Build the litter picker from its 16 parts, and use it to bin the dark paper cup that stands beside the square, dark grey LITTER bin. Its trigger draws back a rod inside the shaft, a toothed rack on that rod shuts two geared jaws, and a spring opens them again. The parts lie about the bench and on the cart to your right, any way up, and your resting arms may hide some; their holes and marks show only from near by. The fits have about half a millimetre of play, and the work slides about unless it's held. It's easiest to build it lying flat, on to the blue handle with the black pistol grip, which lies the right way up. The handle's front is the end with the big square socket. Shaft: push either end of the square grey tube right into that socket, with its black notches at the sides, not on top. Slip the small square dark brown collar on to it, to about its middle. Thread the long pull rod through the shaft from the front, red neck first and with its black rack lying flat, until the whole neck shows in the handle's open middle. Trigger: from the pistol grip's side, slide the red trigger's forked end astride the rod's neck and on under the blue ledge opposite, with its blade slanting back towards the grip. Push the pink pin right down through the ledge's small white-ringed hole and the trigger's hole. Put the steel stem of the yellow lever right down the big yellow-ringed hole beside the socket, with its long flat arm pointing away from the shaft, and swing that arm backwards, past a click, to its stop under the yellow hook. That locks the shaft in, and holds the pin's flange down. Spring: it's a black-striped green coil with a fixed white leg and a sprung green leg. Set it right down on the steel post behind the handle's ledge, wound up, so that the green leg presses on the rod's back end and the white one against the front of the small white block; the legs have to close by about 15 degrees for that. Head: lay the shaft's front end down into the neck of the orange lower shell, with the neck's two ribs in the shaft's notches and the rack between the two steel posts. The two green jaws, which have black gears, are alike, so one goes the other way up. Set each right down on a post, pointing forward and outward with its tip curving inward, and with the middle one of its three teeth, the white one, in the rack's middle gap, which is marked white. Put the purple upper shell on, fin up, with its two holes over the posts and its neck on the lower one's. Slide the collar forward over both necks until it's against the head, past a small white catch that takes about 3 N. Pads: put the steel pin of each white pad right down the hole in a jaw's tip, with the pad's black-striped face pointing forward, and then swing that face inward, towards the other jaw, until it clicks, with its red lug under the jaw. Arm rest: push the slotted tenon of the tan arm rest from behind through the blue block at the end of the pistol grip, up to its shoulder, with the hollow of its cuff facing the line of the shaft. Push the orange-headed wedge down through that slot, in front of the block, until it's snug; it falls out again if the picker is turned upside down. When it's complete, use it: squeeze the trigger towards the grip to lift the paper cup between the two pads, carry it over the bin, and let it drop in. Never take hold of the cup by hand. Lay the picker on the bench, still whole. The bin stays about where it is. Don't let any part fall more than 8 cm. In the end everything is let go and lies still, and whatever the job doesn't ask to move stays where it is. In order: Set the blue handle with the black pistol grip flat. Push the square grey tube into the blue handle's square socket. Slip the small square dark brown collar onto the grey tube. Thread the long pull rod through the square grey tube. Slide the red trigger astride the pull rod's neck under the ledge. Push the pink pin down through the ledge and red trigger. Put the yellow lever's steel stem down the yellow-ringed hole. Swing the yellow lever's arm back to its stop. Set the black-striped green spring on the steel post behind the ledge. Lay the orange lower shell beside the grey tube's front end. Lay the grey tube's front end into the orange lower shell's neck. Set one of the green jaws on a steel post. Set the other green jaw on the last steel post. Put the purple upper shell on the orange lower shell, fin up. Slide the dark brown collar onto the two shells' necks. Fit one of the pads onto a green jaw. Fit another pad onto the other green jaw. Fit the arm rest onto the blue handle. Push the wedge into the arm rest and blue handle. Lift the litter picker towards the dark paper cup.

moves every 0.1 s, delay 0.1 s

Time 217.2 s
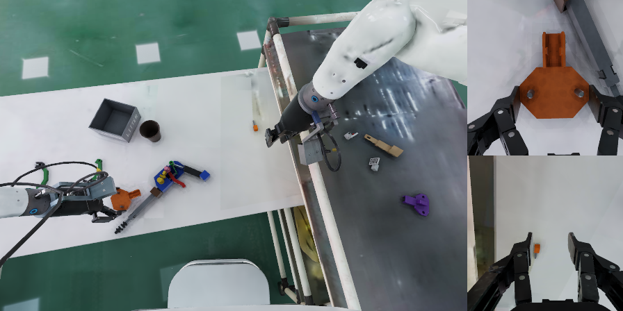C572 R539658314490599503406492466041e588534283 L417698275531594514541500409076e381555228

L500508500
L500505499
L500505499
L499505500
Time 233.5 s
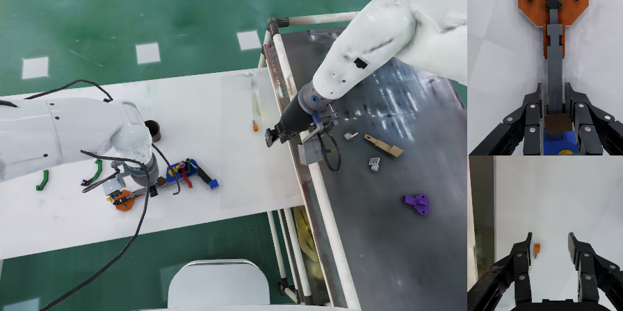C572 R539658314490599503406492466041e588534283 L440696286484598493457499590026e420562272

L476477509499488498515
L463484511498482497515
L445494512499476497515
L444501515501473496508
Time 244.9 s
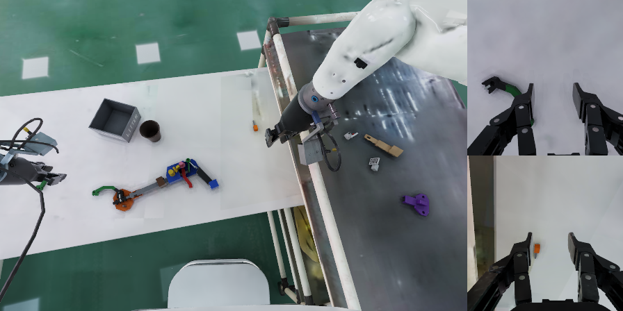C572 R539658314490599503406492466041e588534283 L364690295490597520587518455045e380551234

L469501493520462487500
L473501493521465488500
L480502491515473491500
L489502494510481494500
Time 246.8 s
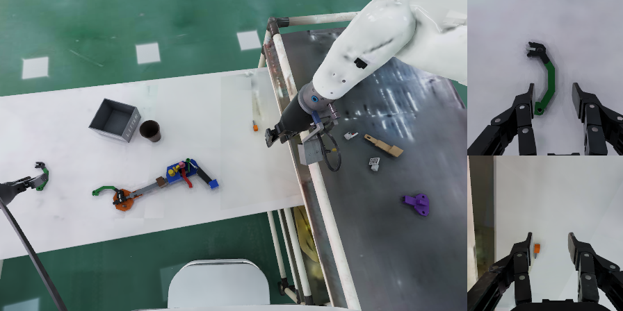C572 R539658314490599503406492466041e588534283 L349691292488587548597500523041e382559211

L499511508500500500492
L501509507500500500495
L500507505
L499507505
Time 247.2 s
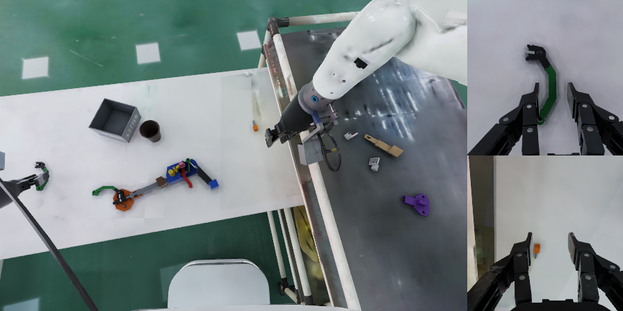C572 R539658314490599503406492466041e588534283 L348695294489587548597501522032e385565215

L500507506
L501506505
L500506505
L499506505
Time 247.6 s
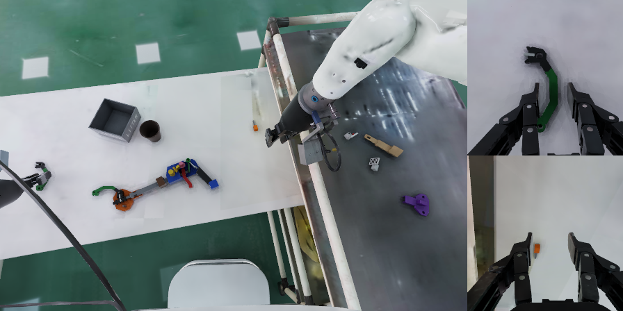C572 R539658314490599503406492466041e588534283 L347698296488587548598501522032e388568219

L501503504
L502501503501499499468
L500500502500500499468
L500500501500500500478
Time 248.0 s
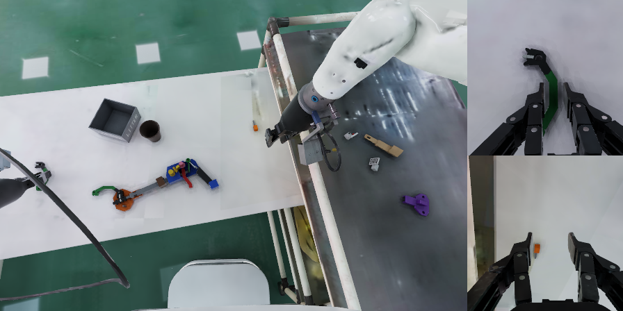C572 R539658314490599503406492466041e588534283 L347699297489587548597500522022e389570221

L500499502500500500491e499499498
L500500499500500500491
L497499500500500501491
hold
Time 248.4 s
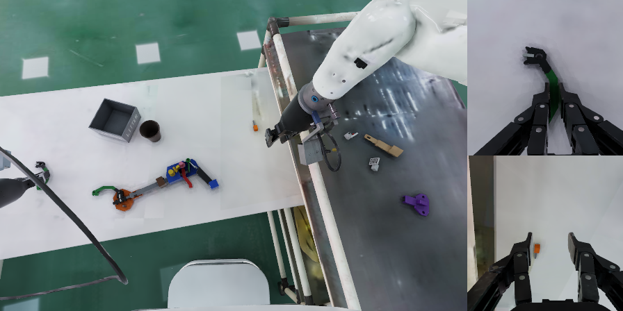C572 R539658314490599503406492466041e588534283 L348699297489587548597500523010e390570222

hold
hold
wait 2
L506497496500501500491
L512493493500503501491
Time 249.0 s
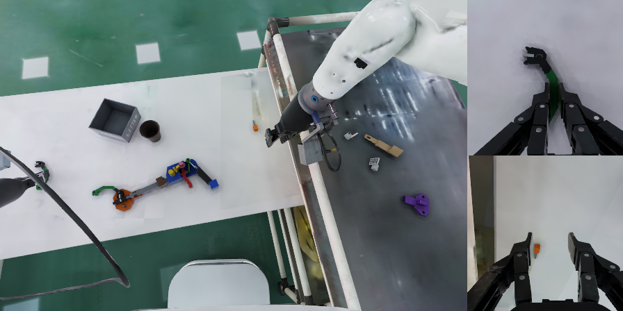C572 R539658314490599503406492466041e588534283 L348699297489587548597500523010e389569220

L526489484500509504491
L537485478501513505491
L548486470500517505491
L549486469500517505491
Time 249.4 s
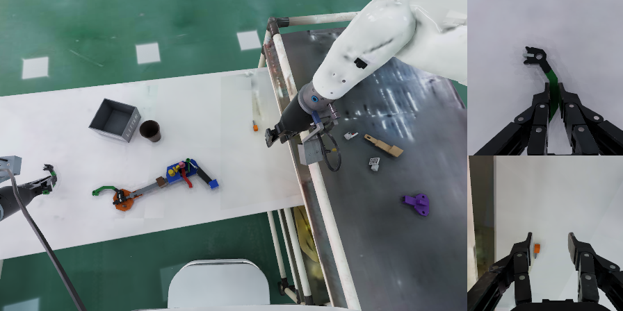C572 R539658314490599503406492466041e588534283 L360694291491586550599504510010e383561207

L552487469500518503491
L553488469500518502491
L552490471500519500491
L553491471500520498491
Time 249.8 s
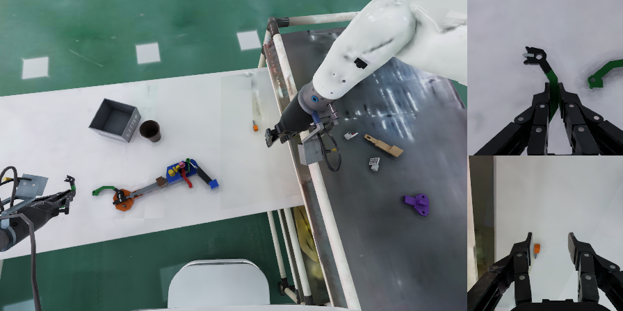C572 R539658314490599503406492466041e588534283 L382689278501586551598509483010e381553195

L554497469499520496491
L558502467497521495491
L554504471497520495491
L550505474497520496491
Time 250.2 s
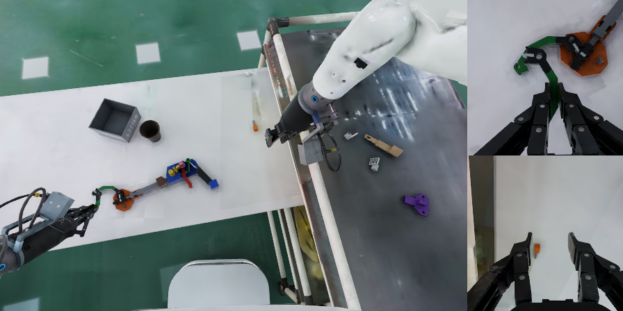C572 R539658314490599503406492466041e588534283 L403688266520587546589504454010e385554185

L537505481497514497491
L525504487498510499491
L511501495500505500491
L505500499
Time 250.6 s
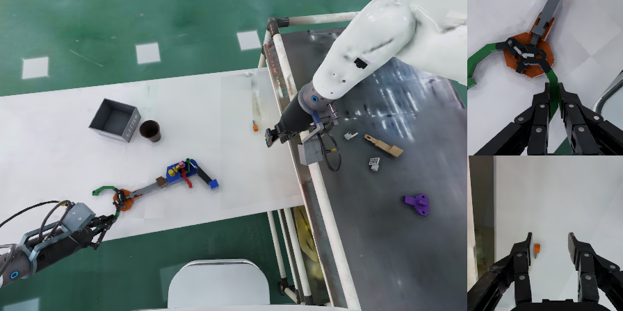C572 R539658314490599503406492466041e588534283 L416690259530587539579500438010e386555186

hold
hold
hold
L501502500
L501504499499500499491
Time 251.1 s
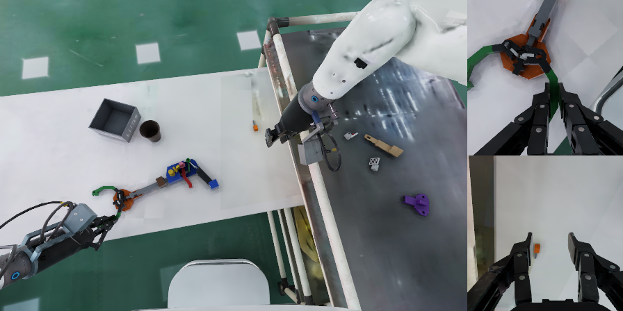C572 R539658314490599503406492466041e588534283 L416690259530587539578501437010e386555186

L501504500
L501504501
L502504499
L502503499
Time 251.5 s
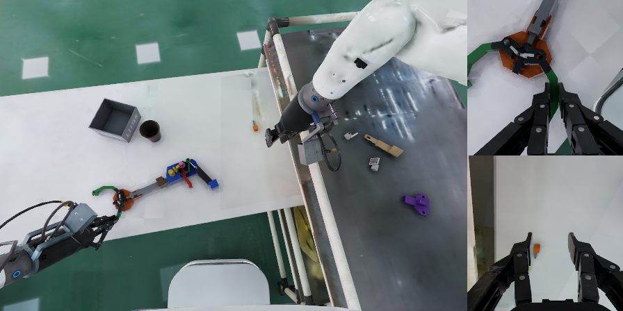C572 R539658314490599503406492466041e588534283 L416692259531587538578500437010e386557186

L502503500
L502504500
L501505500
L501506500
